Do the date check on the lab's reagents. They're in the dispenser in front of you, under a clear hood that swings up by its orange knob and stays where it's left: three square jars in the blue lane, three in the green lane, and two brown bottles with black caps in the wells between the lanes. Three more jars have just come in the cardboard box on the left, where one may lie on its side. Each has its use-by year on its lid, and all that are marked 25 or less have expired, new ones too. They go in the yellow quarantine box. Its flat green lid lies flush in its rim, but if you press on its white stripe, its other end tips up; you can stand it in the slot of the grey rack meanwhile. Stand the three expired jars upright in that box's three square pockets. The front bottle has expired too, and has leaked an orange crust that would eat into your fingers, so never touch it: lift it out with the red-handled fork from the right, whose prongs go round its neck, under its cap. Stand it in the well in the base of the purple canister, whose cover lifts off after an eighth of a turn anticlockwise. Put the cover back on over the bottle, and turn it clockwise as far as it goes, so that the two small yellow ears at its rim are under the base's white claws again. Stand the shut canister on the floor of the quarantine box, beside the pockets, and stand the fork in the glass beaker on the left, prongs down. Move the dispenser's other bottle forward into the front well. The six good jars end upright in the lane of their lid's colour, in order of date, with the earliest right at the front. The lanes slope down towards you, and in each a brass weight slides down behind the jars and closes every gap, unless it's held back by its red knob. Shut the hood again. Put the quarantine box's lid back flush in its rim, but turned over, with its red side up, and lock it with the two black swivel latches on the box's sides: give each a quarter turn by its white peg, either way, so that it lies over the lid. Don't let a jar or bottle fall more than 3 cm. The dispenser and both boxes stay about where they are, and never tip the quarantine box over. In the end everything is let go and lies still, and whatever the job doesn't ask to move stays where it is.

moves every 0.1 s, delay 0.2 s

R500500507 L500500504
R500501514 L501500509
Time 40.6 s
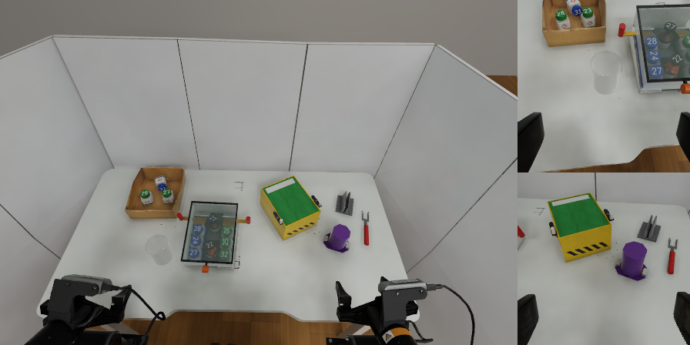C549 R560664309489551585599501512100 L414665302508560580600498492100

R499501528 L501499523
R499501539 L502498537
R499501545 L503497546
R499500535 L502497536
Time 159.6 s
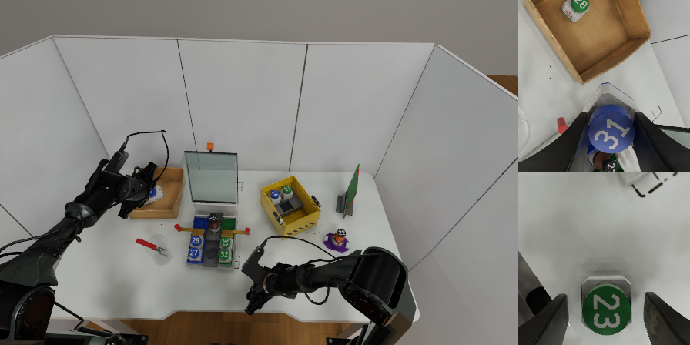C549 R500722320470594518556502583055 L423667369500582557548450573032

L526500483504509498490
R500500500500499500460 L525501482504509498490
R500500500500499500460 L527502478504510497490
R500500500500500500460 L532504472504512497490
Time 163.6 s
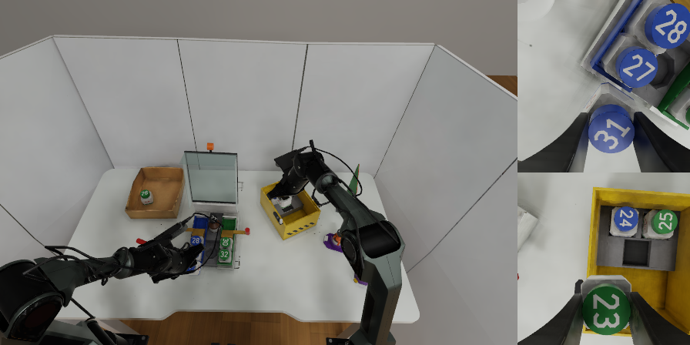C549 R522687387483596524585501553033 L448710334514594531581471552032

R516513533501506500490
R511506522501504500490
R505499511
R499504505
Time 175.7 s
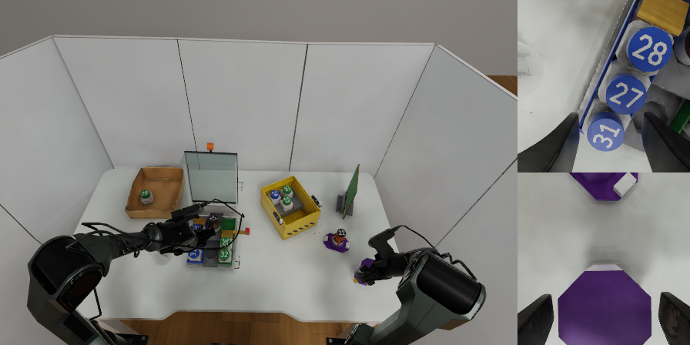C549 R590718338484595528588501547077 L448707352493595532594495533048

L506484526502522502500
L506484526502522502505
L506484526502521502500
R500500500500500499460 L505487519502514501500
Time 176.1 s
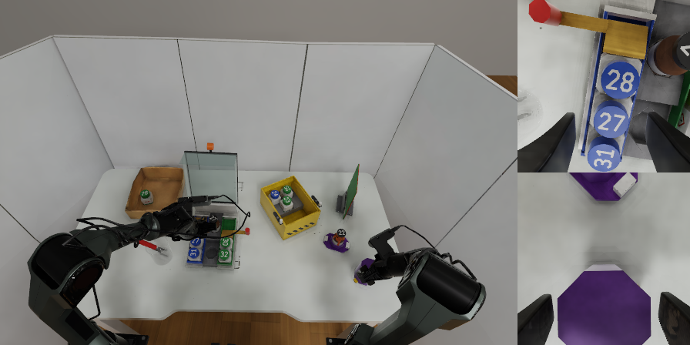C549 R590718338484595528588501547077 L448703360498595533600499509053

R500500500500500499460 L505491511502508499500
R500500500500500500460 L504494507502502498500
R500499500500500500460 L504495505502500498500
R499499500500500500460 L504494505503500498500
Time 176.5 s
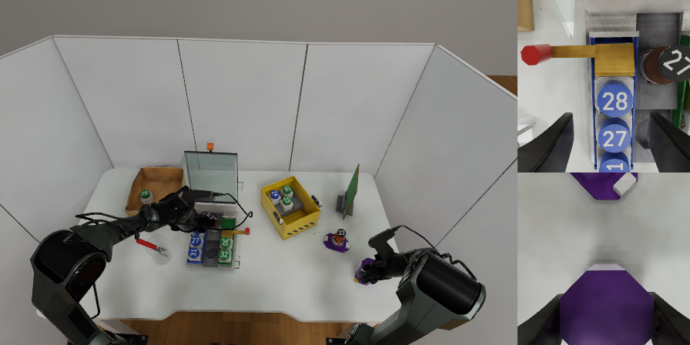C549 R590719338484595528588501547057 L448701363499595532600502497055

R500499501500500500460 L504494506503500497500
R500487500 L504494505502500497500
R500475500 L504494505502500498500
R493463502 L504495504
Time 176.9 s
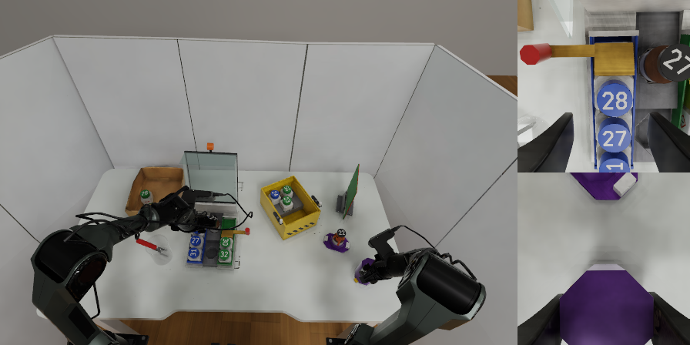C549 R590718338484595528588501547057 L448701363499595532600502497055

R487457506 L502497503
R483457507500500500490 L501498502
R482462516
R483467524500501500490
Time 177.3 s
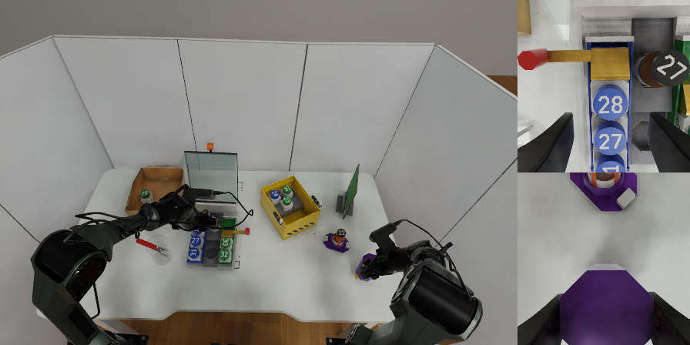C549 R587709339484595528588501547057 L449700364500595533600501497055

R486472528
R490477527501502500490
R493482523
R494487520
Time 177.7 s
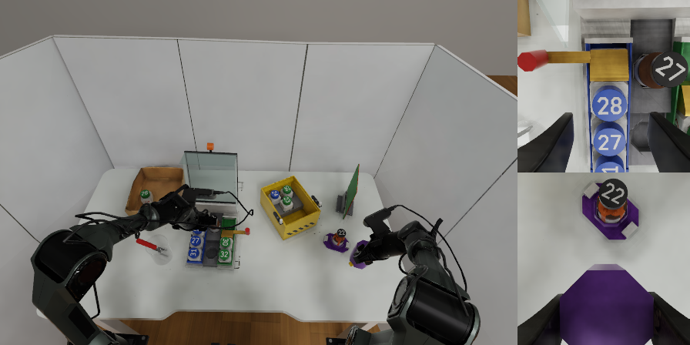C549 R582700345484595527589501546057 L449700364500594533600501497055

R495491516
R497492514
R498493512
R498493511
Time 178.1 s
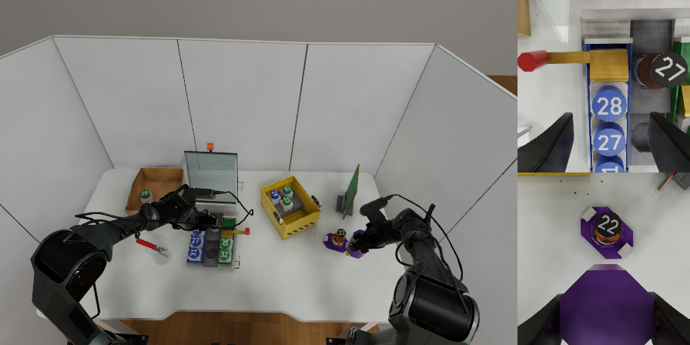C549 R579696352485595528589501545057 L449700364500594533600501497055

R498494510
R498494510
R499494509
R500495507
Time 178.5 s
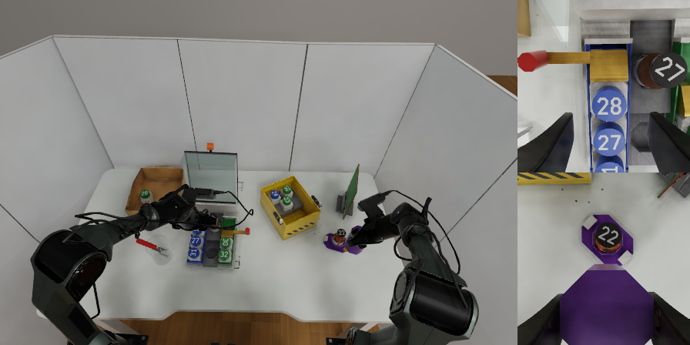C549 R578695354484595527589502545057 L449700364501594533600501497055

R500496504
R501497503
R501497503
R501496503
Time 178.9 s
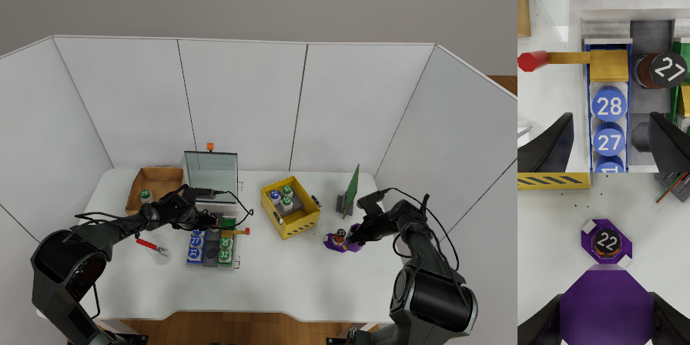C549 R578694355484595527589502545057 L449700364501594533600501497055

R501496503
R501497502
hold
hold
hold
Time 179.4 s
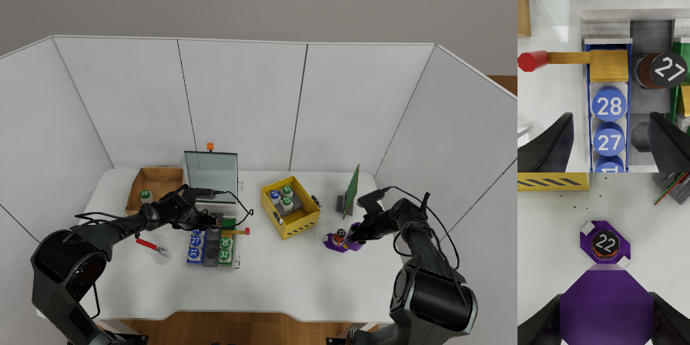C549 R578694356484595527589502545057 L449700364501594533600501497055

R494500512501500500490 L499512502
R488500524 L499524504501500499500
R483500534 L499531506
R483500538 L498536504
R490500526 L497529503
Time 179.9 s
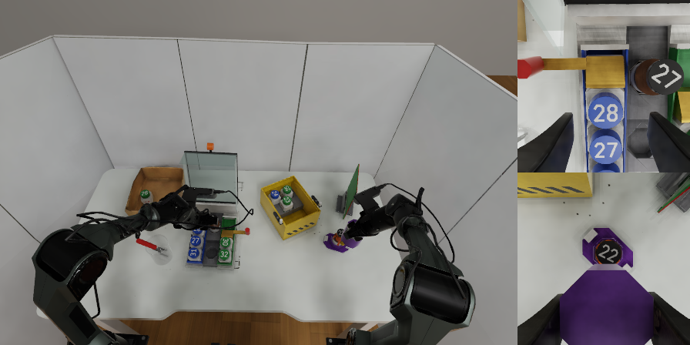C549 R575694360484595527589502546057 L450702366503594535600498496055

R496499514 L498522501
R500510505 L497515499
R502521504 L497511498
R502530503 L496509497
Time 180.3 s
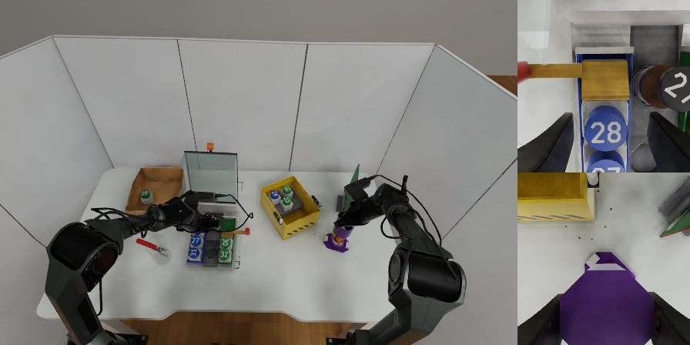C549 R571694367483595527589503546057 L450709368503593535600498497055

R501535500 L496509496498500502500
R500535500 L496509496
R501534501 L496509496
R501522501 L497507497
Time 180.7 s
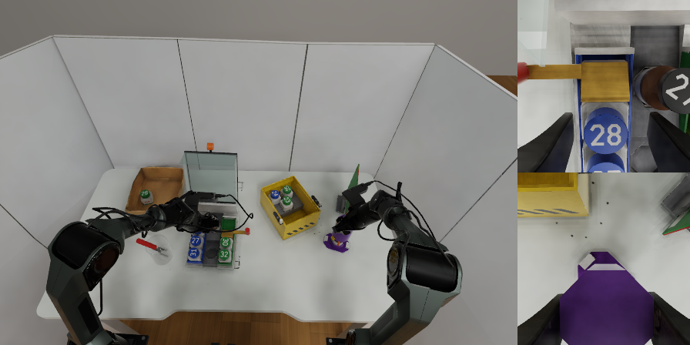C549 R571703368485595527589502546057 L450709368503593535600498497055

R501511501 L498505498
R501503501 L499502499499500501460
L499501499499500500460
L500500499500500500460
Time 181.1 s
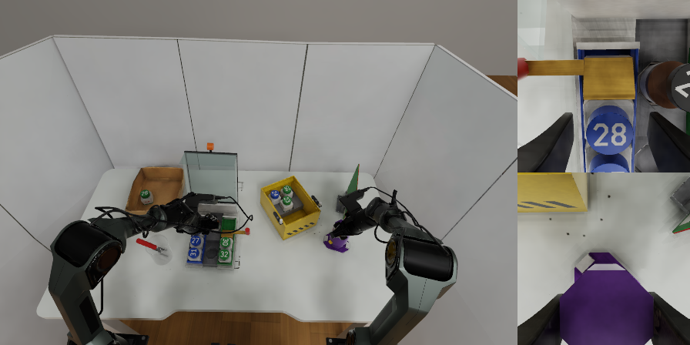C549 R571710368484595527589502546057 L450711367502594534600499497048

L500500499500500500468
L500500499500500500468
L500500499500500500468
L500493498
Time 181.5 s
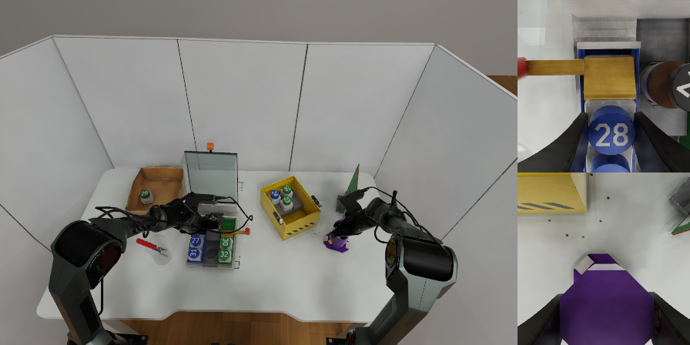C549 R571710368484595528589501546057 L450711367502594534600500497032

L500487496
L499475493
L499463491
L500456490
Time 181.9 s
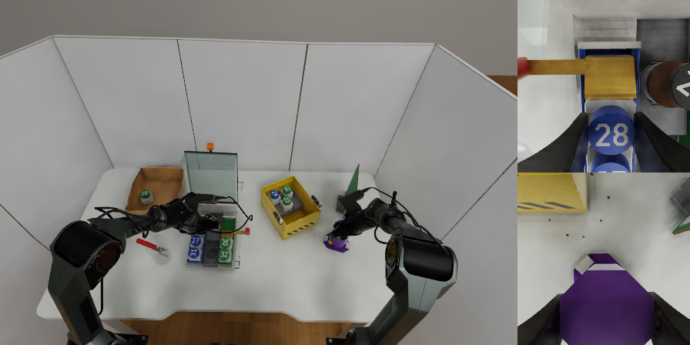C549 R571710368484595528589501546057 L449709367501594534600500497032

L500453489
L494457483499501498490
L488461479500501496490
L484466476500502495490
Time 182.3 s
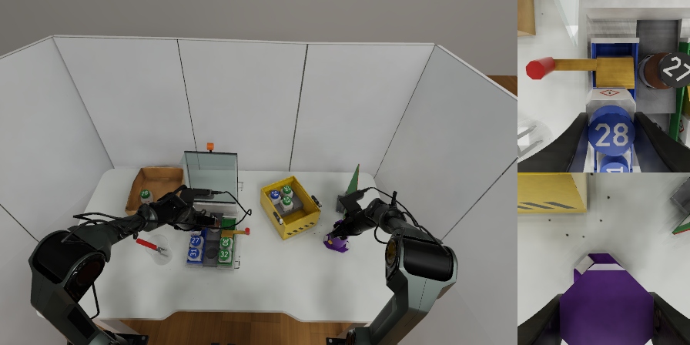C549 R571710368484595528589501546057 L448699364500594533600501498032

L486475468500501495490
L491480461499502494490
L496484463499502495490
L502490462499502494490
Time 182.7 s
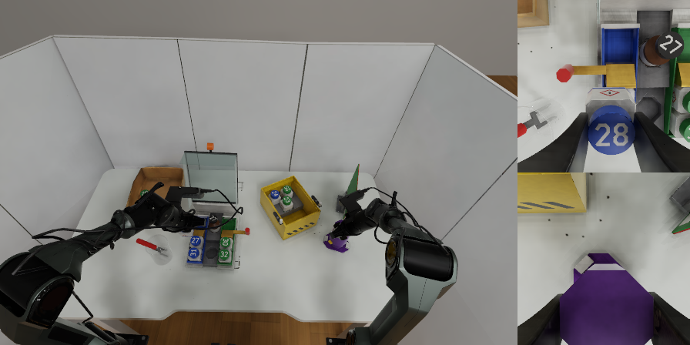C549 R571710368484595528589501546057 L443689354506594534600495497032

L507495459500502494490
L509497462500502494490
L511508468500501493490
L513518474501501492490
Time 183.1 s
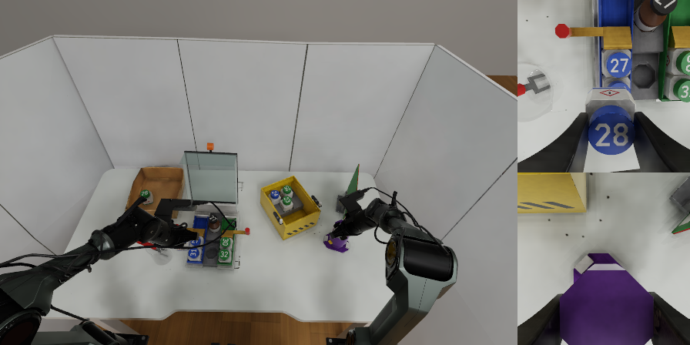C549 R571710368484595528589501546057 L442688343510594532599491495032

L513517483501501493490
L513521490502501493490
L513523495503500492490
L512525497502500493490
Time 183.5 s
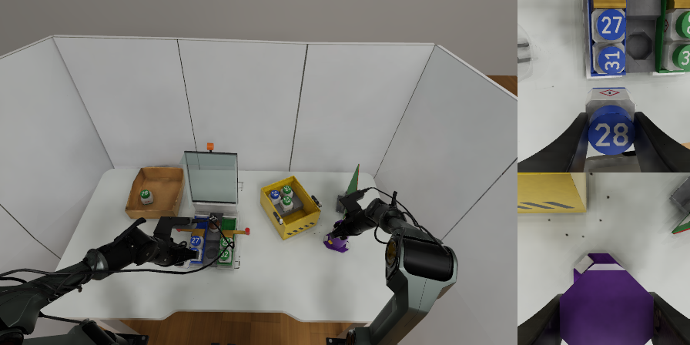C549 R571710368484595528589501546057 L444695333515594531599487493032

L511524498501500494490
L509513500501501495490
L508504501502501497490
L506499502
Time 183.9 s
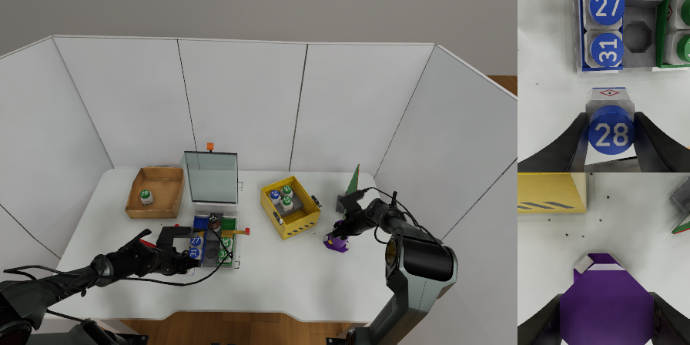C549 R571710368484595528589501546057 L446703331519593531598482494032

L505504505
L504508506
L504510507
L503509507
